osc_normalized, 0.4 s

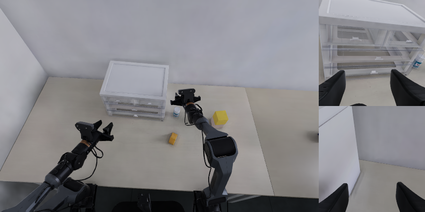R 517 -168 173, 88 22 -42, 24 -97 0, 56. L 271 203 236, 89 -30 -33, -25 -95 19, 53. Camera -105 -49 1016, 53 0 -84, 5 -100 3

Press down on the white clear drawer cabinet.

[0.125, 0.068, 0.245, -0.016, 0.035, 0.009, -0.14, 0.222, -0.167, -0.122, 0.003, 0.102, 0.025, -0.05]
